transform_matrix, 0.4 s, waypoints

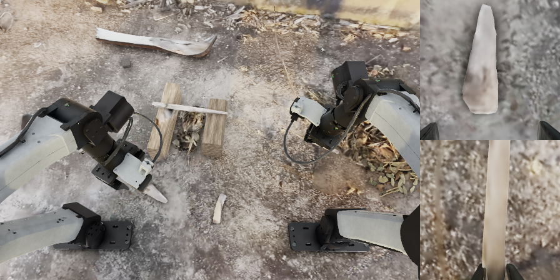R 244 -270 110, 16 19 -97, 85 -53 3, 13. L 131 199 105, -12 -21 -97, -87 49 0, 59. Camera -80 -6 711, 46 1 -89, 1 -100 -1
right matrix: 0.504 0.849 0.157 0.244 0.828 -0.527 0.193 -0.270 0.247 0.033 -0.969 0.110; gripper: 0.013
left matrix: -0.475 -0.872 -0.117 0.131 -0.847 0.489 -0.208 0.199 0.239 0.001 -0.971 0.105; gripper: 0.059

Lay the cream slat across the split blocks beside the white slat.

right matrix: 0.357 0.932 0.064 0.264 0.909 -0.363 0.204 -0.108 0.214 -0.015 -0.977 0.151; gripper: 0.008
left matrix: -0.476 -0.872 -0.117 0.131 -0.847 0.490 -0.207 0.199 0.238 0.000 -0.971 0.105; gripper: 0.060
